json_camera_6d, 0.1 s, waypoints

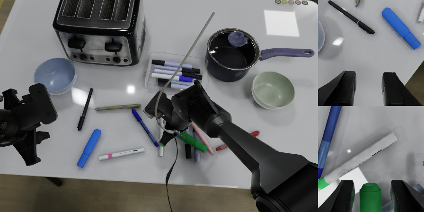R 42 63 696, -12 34 93, 57 -74 34, 36. L -274 49 537, 4 12 99, 38 92 -13, 25. Camera 692, 0 -42 -91
{"right": {"position": [0.042, 0.063, 0.696], "rotation": [-0.811, -0.574, 0.108, 0.573, -0.744, 0.343], "gripper": 0.036}, "left": {"position": [-0.274, 0.049, 0.537], "rotation": [0.925, -0.381, 0.008, 0.379, 0.917, -0.127], "gripper": 0.025}}

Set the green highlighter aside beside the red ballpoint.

{"right": {"position": [0.045, 0.071, 0.704], "rotation": [-0.820, -0.559, 0.123, 0.563, -0.749, 0.350], "gripper": 0.000}, "left": {"position": [-0.273, 0.049, 0.537], "rotation": [0.924, -0.381, 0.007, 0.379, 0.917, -0.128], "gripper": 0.026}}
